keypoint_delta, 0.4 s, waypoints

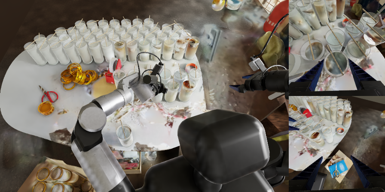R 459 670 490, -40 70 59, 83 0 56, 96. L 71 770 542, 36 72 60, 86 0 -51, 81. Camera 921, -1 85 52, 100 1 0

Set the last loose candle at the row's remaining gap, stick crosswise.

R500500500496500498504500503 L493415490512502489488501506
